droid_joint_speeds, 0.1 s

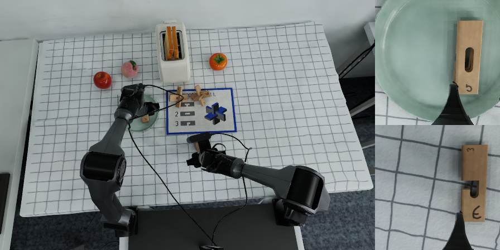R joints 61 104 -63 -17 45 64, 208 -7 49, 23 3 -97, 18 -98 1, 46. L joints -11 110 -79 3 54 -22, 399 227 65, 13 2 -99, 14 -99 -1, 45. Camera 42 58 974, 31 -1 -95, -6 -100 -1

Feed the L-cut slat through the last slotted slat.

[-0.01, 0.00, 0.00, 0.00, -0.01, -0.01, 0.54, 0.00, -0.01, 0.00, 0.00, 0.01, 0.00, 0.54]
